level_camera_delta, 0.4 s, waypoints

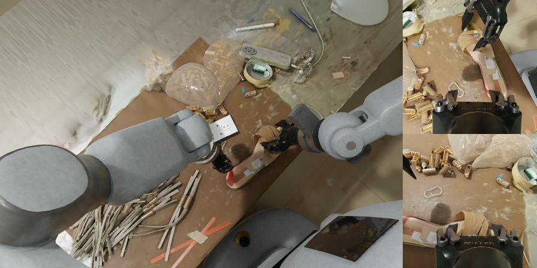R 190 978 316, -34 89 31, 63 -3 77, 69. L 63 933 248, 32 94 15, 39 1 -92, 64. Camera 1018, 0 95 31, 100 0 0

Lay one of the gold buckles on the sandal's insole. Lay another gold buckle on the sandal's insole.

R493471523499484496492 L472503529501532505493
